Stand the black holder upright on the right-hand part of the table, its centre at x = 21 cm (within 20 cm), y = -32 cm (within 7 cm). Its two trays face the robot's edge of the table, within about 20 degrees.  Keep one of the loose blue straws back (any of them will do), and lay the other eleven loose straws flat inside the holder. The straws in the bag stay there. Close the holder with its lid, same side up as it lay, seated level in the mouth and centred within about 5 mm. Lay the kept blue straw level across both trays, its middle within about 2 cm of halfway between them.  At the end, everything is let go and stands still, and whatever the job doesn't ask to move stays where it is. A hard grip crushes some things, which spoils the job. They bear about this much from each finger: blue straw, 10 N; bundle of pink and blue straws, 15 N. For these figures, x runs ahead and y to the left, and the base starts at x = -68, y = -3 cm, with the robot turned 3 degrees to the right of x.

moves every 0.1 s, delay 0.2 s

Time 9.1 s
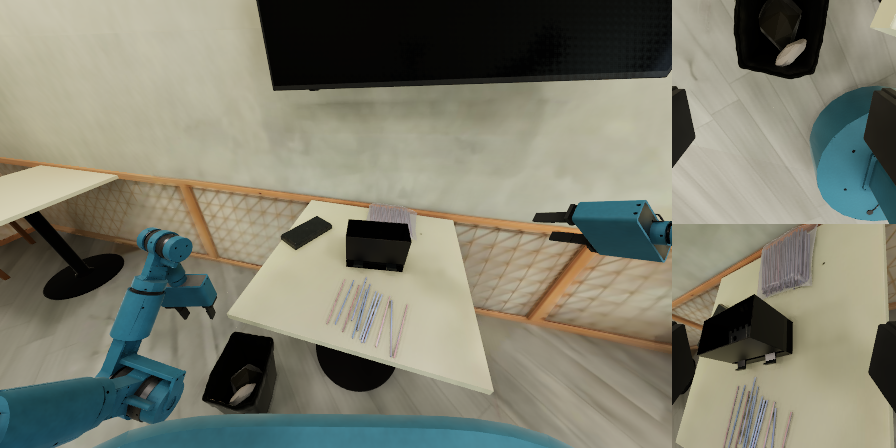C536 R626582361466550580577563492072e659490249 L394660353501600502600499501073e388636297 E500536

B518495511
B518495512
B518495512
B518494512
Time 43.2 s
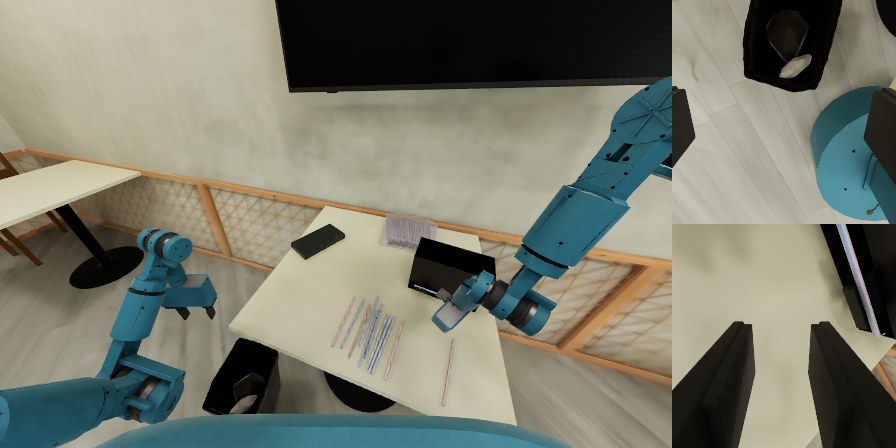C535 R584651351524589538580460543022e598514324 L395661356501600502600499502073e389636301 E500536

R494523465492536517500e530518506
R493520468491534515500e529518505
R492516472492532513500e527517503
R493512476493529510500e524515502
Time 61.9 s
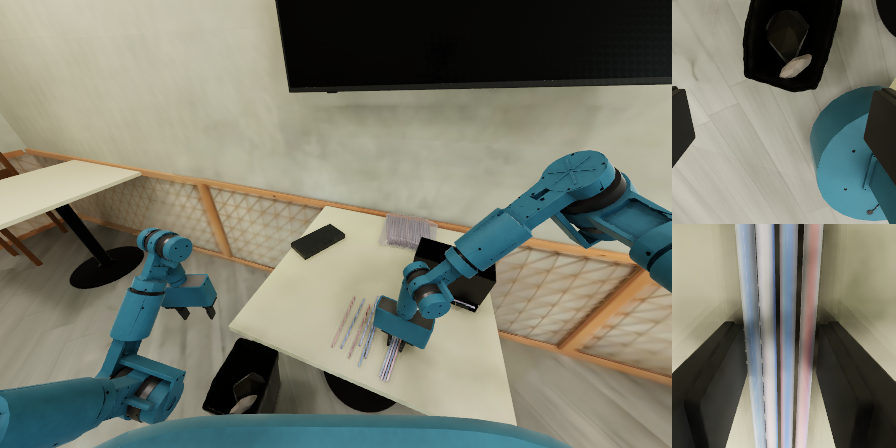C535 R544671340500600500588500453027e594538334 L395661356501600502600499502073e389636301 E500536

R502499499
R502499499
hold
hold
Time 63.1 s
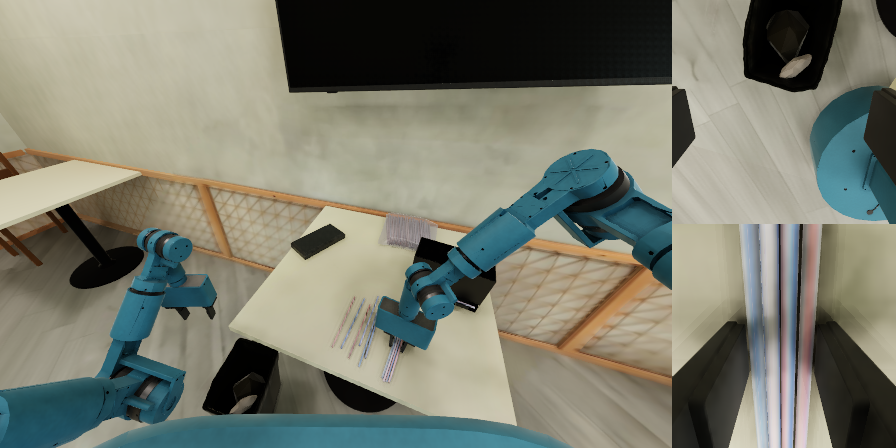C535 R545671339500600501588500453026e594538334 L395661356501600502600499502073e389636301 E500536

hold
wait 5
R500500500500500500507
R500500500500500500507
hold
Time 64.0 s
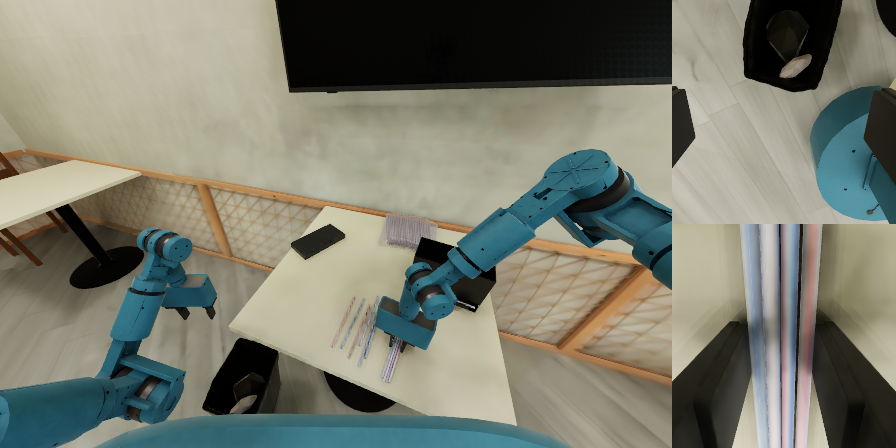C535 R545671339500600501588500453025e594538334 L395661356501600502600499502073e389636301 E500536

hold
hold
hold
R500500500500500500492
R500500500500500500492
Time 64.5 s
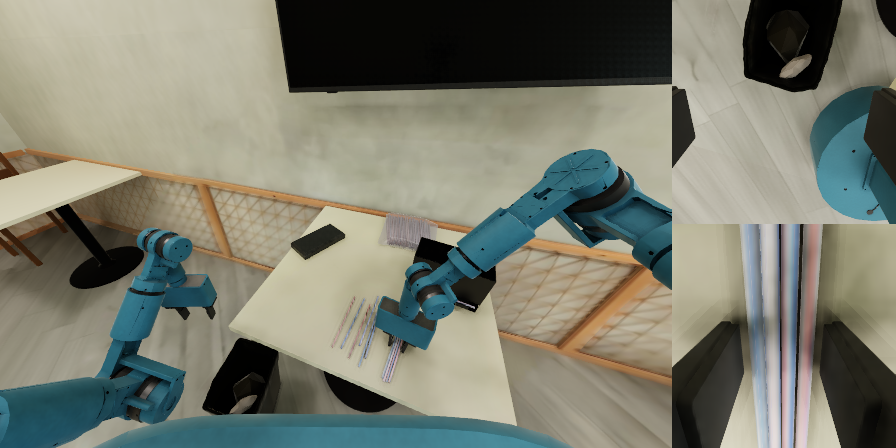C535 R545671339500600501588500453031e594538334 L395661356501600502600499502073e389636301 E500536

hold
hold
hold
hold
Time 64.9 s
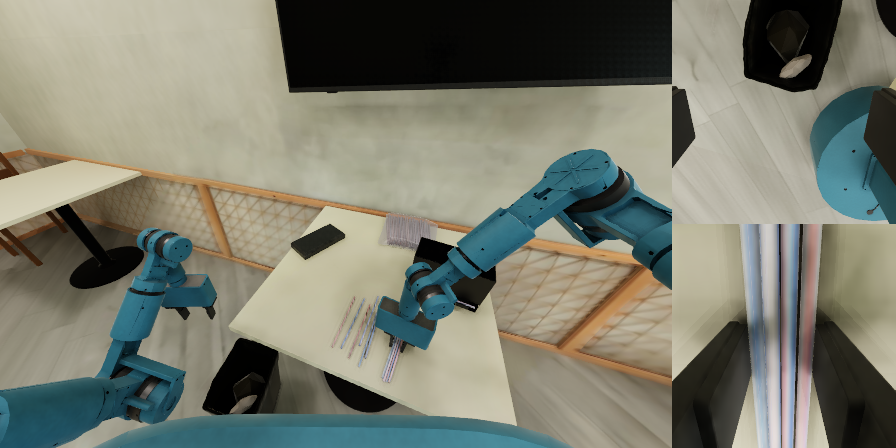C535 R545671339500600501588500453025e594538334 L395661356501600502600499502073e389636301 E500536

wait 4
R500500500500500500507
R500500500500500500507
hold
hold
hold
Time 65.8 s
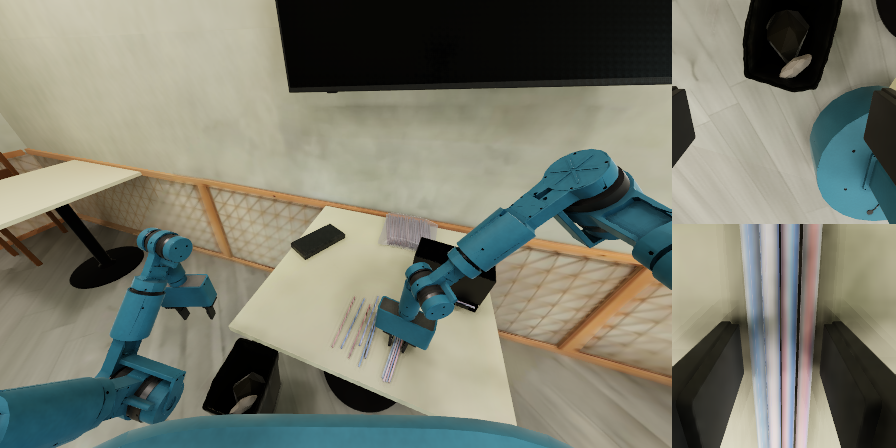C535 R545671339500600501588500453031e594538334 L395661356501600502600499502073e389636301 E500536

hold
R500499500500500500491
R500500500500500500491
R500500500500500500495
hold
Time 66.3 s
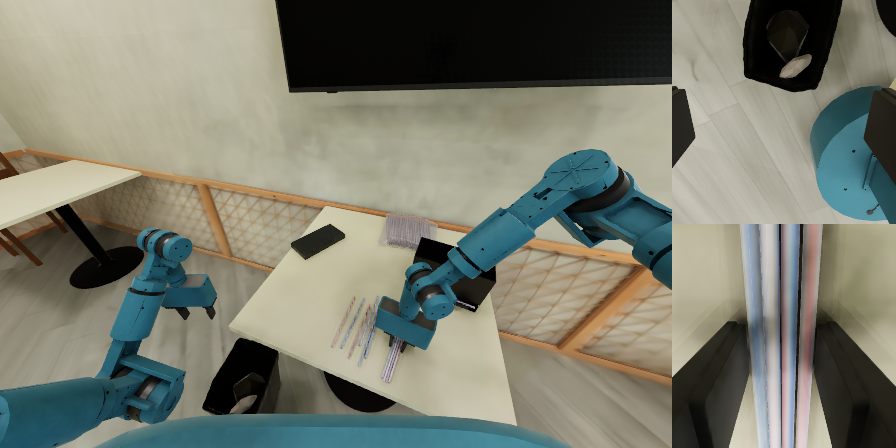C535 R545671339500600501588500453026e594538334 L395661356501600502600499502073e389636301 E500536

hold
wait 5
R500486500
R500473500
R509461511501508500500
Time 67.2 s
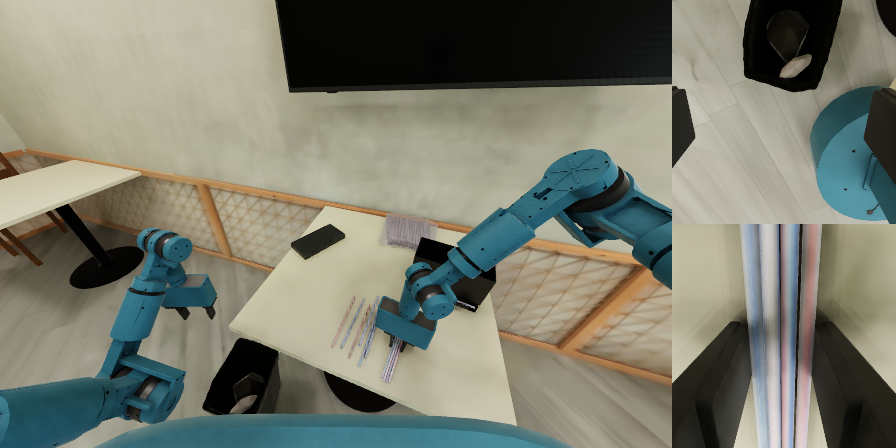C535 R545670339500600500588500453024e595536334 L395661356501600502600499502073e389636301 E500536

R518454520501516500500
R520452522500518500500
R521451522500519500500
R520452523501519501500
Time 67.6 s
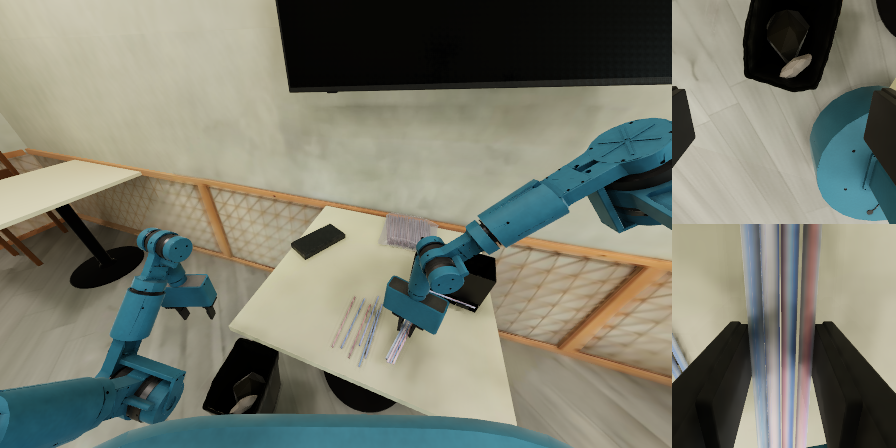C535 R549656342500600500582500442024e601527331 L395661356501600502600499502073e389636301 E500536

R520452523501518501500
R521451522500518500500
R521452522500518500500
R511473513501510501500
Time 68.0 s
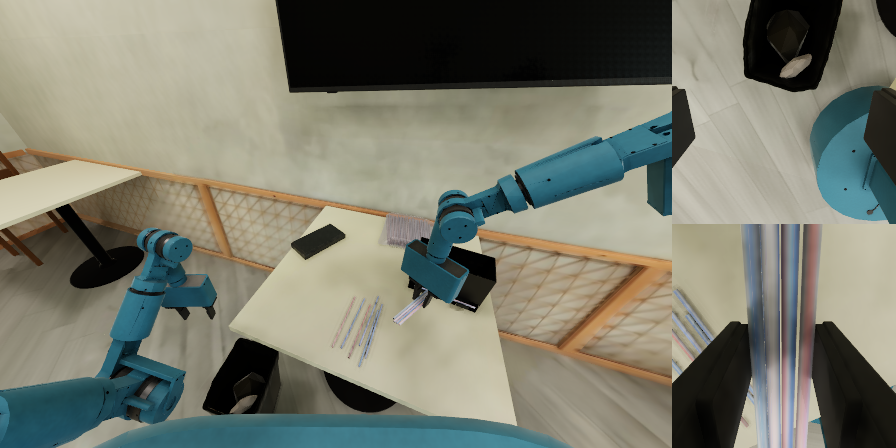C535 R560632353501600500559500420024e614515324 L395661356501600502600499502073e389636301 E500536

R502493504
hold
hold
hold
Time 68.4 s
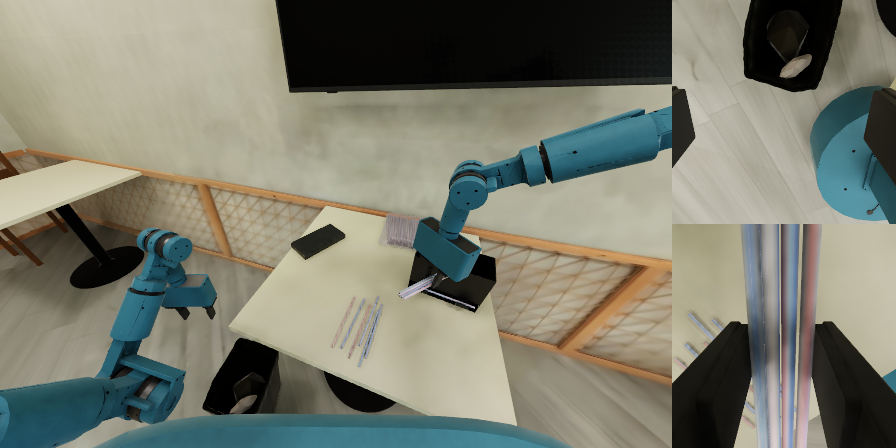C535 R564622358500600501548501412024e618510320 L395661356501600502600499502073e389636301 E500536

R503501504500503500500e499501501
R512502517500512499500e500504503
R523503532500523499500e501509505
R534505542499530499500e502512507
R542505546499535499500e502514508
R545504545500537500500e503514507
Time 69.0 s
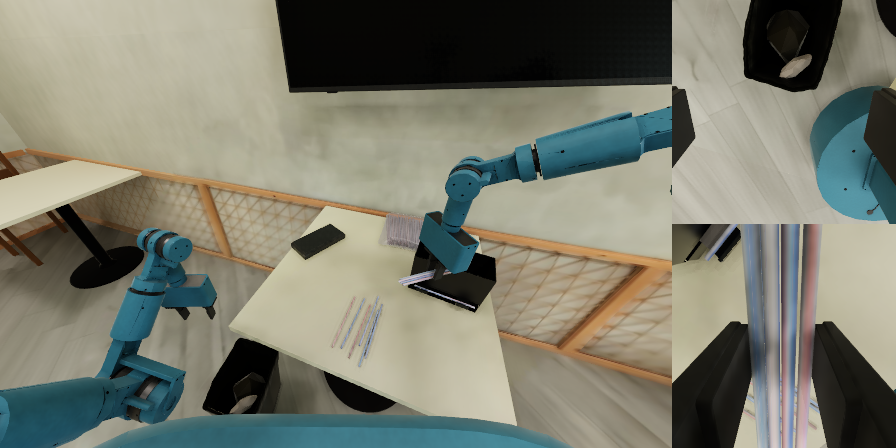C535 R571623368501600500525500403024e619512322 L395661356501600502600499502073e389636301 E500536

R545503541501535500500e503514507
R542501534501530500500e503513506
R534500525501523501500e502510504
R520500514501514501500e501506503
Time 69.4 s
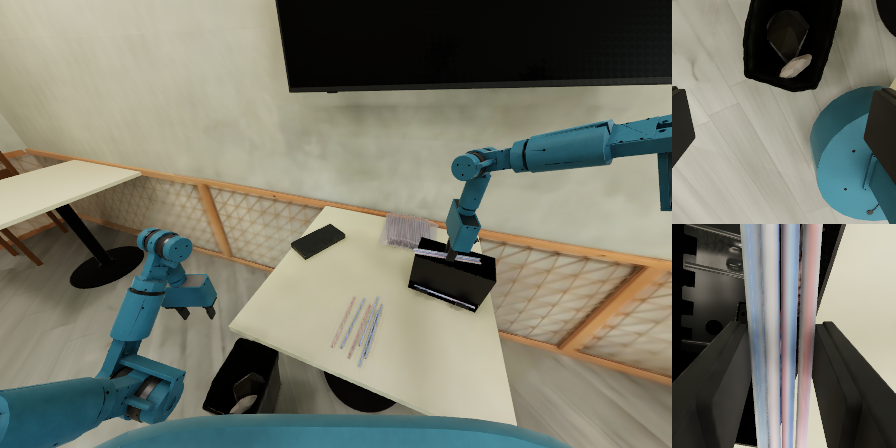C535 R590624387501600500471500404024e619518325 L395661356501600502600499502073e389636301 E500536

R507500506500505500500e500503501
hold
hold
hold
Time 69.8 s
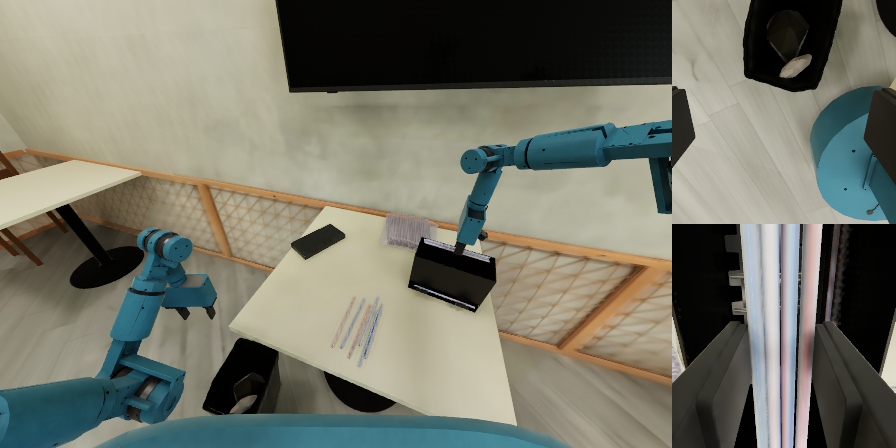C535 R598624392500600500454500411024e620521326 L395661356501600502600499502073e389636301 E500536

hold
R500526501e500513506
R500573500e498538516
R500581496e497543516
R501541494e498522508
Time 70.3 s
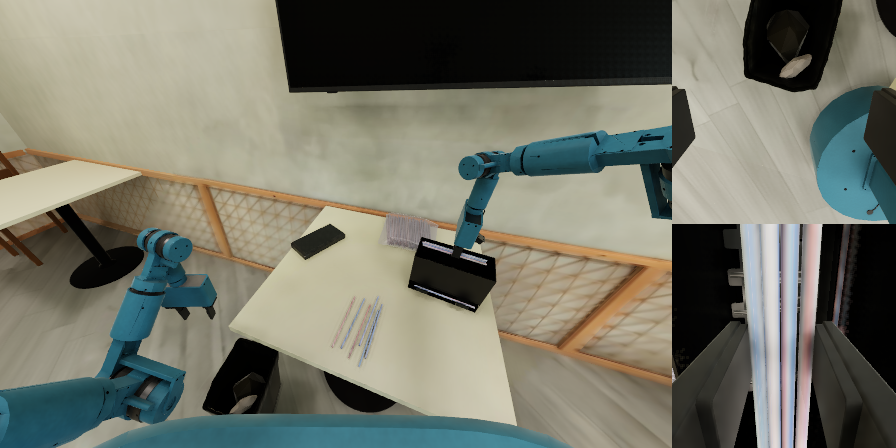C535 R598633393500600501454501411024e620525328 L395661356501600502600499502073e389636301 E500536

R500508497
hold
hold
hold
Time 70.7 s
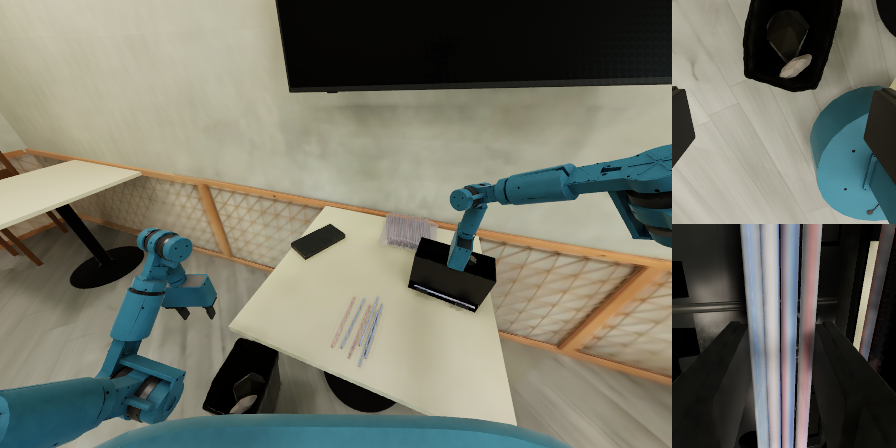C535 R598649392500600500454500411024e619534331 L395661356501600502600499502073e389636301 E500536

hold
R500500500500500500508
R500500500500500500508
hold
hold
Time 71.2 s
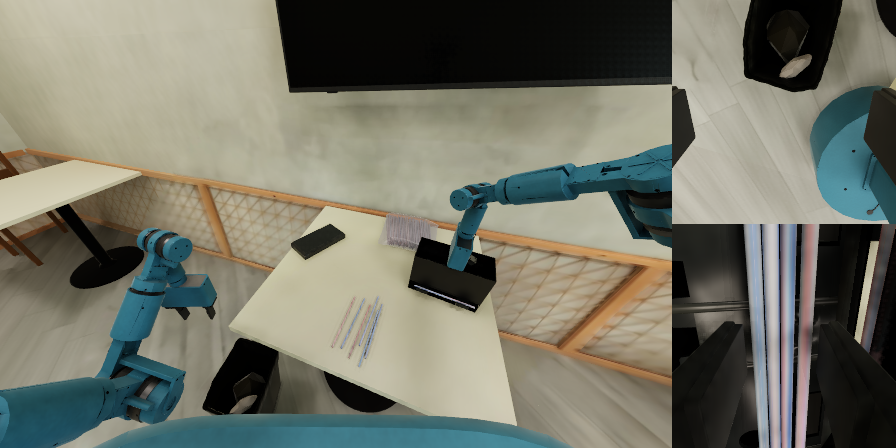C535 R598649392500600500454500411030e619534331 L395661356501600502600499502073e389636301 E500536

hold
hold
R498479500500495500500
R496457500500490500500
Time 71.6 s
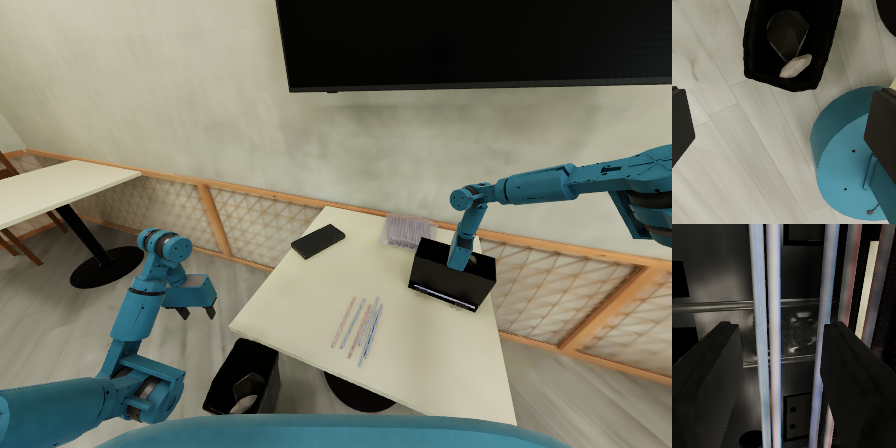C535 R598649392500600500454500411032e619533331 L395661356501600502600499502073e389636301 E500536

R492450501501489500500
R490451501501489500500
R479456499500489500495
R469461498500489500495
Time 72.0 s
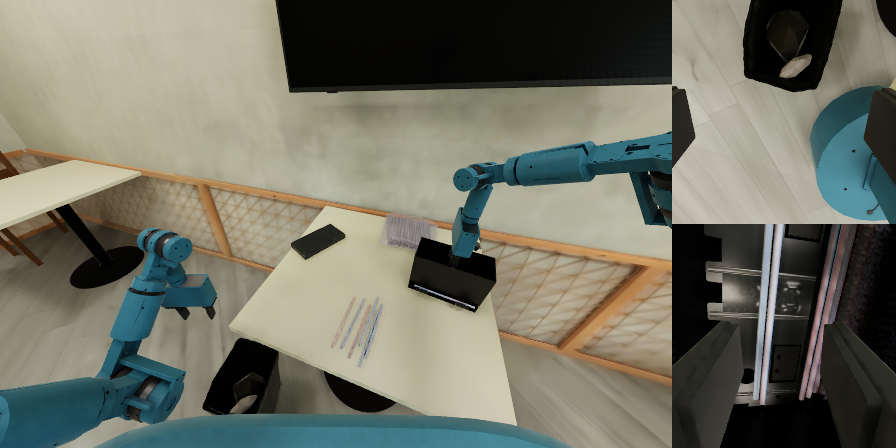C535 R596632391500600500467500406032e619525328 L395661356501600502600499502073e389636301 E500536

R466462498501488501492
R466463498501488501494
R467463498500489500492
R466463498500489500494
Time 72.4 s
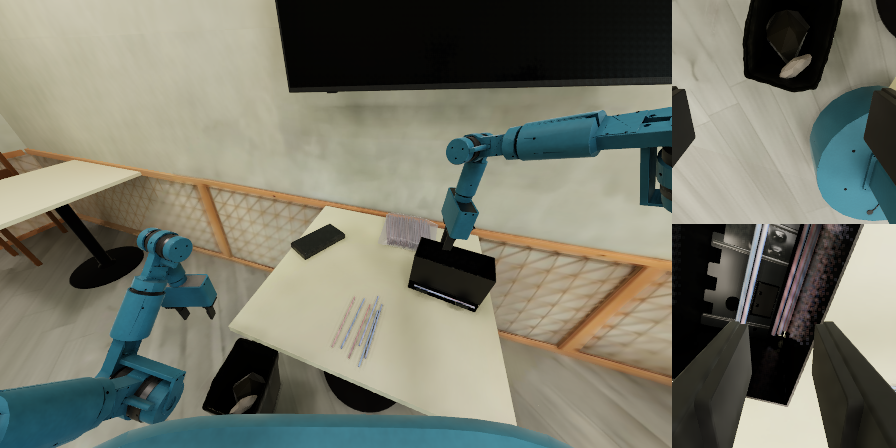C535 R584615390500600500484500401024e614517326 L395661356501600502600499502073e389636301 E500536

R466463497501488500493
R466463497501488500494
R480479499500494500500
R494495500
